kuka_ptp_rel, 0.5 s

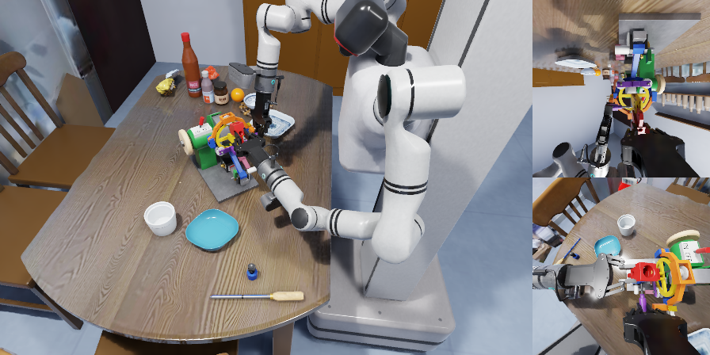R joints 59 88 -116 -104 -109 -95 -146, 305 -70 183, 10 21 -97, 63 -77 -10, 13. L joints 8 -114 124 81 -153 -39 -38, 341 -3 221, 63 -77 9, 77 64 1, 22. Camera 158 725 807, 11 -70 -71, -99 -15 -1

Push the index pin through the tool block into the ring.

R: GRIP(0.0)
L: PTP_REL {A1 -1.85, A2 -2.06, A3 -0.48, A4 -2.92, A5 0.01, A6 -0.14, A7 0.93}
L: GRIP(0.0)
